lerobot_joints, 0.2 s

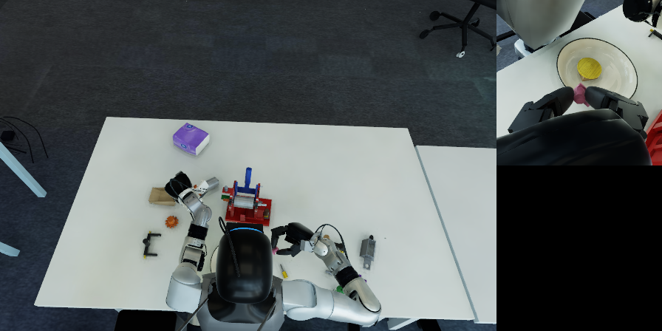R joints 5 -74 10 -25 20 -16 18, 174 -106 105, -44 69 -58, 73 65 22, 11, tips -13 76 127, -13 96 125, -50 43 60. L joints -44 8 -2 15 85 56 -26, 398 205 82, 37 -10 -93, 80 54 26, 38, tips 9 58 125, 10 104 132, 45 40 55. Camera -152 3 1053, 56 -1 -83, 2 -100 3
{"right_j1.pos": 5.0, "right_j2.pos": -74.1, "right_j3.pos": 9.7, "right_j4.pos": -24.7, "right_j5.pos": 20.0, "right_j6.pos": -15.8, "right_j7.pos": 18.3, "right_grip.pos": 12, "right_thumb_x.pos": -13.1, "right_thumb_y.pos": 76.0, "right_thumb_z.pos": 126.7, "right_index_x.pos": -13.1, "right_index_y.pos": 96.0, "right_index_z.pos": 124.8, "right_middle_x.pos": -49.7, "right_middle_y.pos": 42.9, "right_middle_z.pos": 59.7, "left_j1.pos": -43.8, "left_j2.pos": 8.5, "left_j3.pos": -2.2, "left_j4.pos": 15.2, "left_j5.pos": 84.7, "left_j6.pos": 55.8, "left_j7.pos": -26.4, "left_grip.pos": 40, "left_thumb_x.pos": 8.8, "left_thumb_y.pos": 57.8, "left_thumb_z.pos": 125.3, "left_index_x.pos": 10.2, "left_index_y.pos": 104.1, "left_index_z.pos": 131.9, "left_middle_x.pos": 45.0, "left_middle_y.pos": 39.8, "left_middle_z.pos": 54.7}

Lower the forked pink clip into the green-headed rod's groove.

{"right_j1.pos": 1.4, "right_j2.pos": -73.7, "right_j3.pos": 10.6, "right_j4.pos": -22.6, "right_j5.pos": 30.1, "right_j6.pos": -7.8, "right_j7.pos": 19.7, "right_grip.pos": 0, "right_thumb_x.pos": -13.1, "right_thumb_y.pos": 75.9, "right_thumb_z.pos": 126.7, "right_index_x.pos": -13.1, "right_index_y.pos": 96.2, "right_index_z.pos": 124.8, "right_middle_x.pos": -49.7, "right_middle_y.pos": 42.9, "right_middle_z.pos": 59.6, "left_j1.pos": -43.8, "left_j2.pos": 8.5, "left_j3.pos": -2.2, "left_j4.pos": 15.2, "left_j5.pos": 84.7, "left_j6.pos": 55.8, "left_j7.pos": -26.4, "left_grip.pos": 46, "left_thumb_x.pos": 8.6, "left_thumb_y.pos": 58.6, "left_thumb_z.pos": 125.2, "left_index_x.pos": 10.2, "left_index_y.pos": 104.0, "left_index_z.pos": 131.9, "left_middle_x.pos": 45.0, "left_middle_y.pos": 39.8, "left_middle_z.pos": 54.7}
